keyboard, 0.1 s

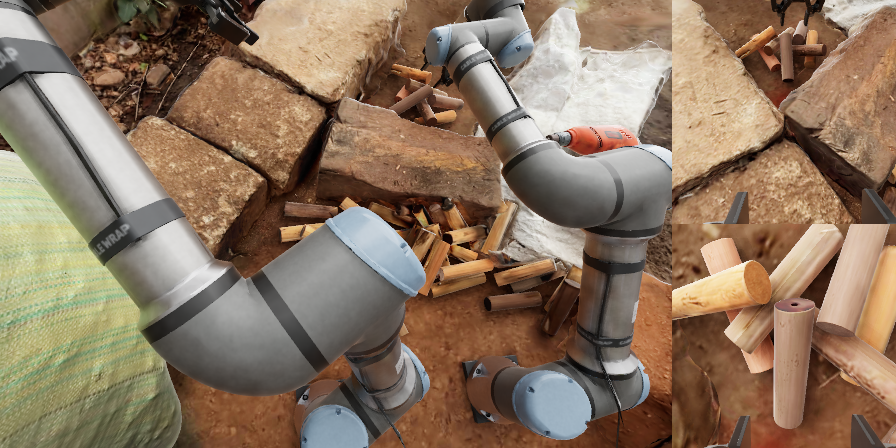R 340 817 714, -20 98 3, 56 14 -82, 61. L -120 465 493, 50 82 26, 46 0 -89, 67. Camera 924, 7 95 30, 100 -7 0

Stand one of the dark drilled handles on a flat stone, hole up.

R> f1 L> x1
